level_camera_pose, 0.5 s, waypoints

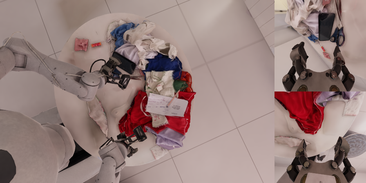R -46 986 -129, 22 97 13, 51 0 -86, 101. L -123 938 252, 33 78 54, -38 63 -67, 89. Camera 1107, 0 99 13, 100 0 0
R488747218522597513551500414101 L469734313533578554462563433089

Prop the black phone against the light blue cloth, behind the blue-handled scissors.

L469735313532578554461563433088
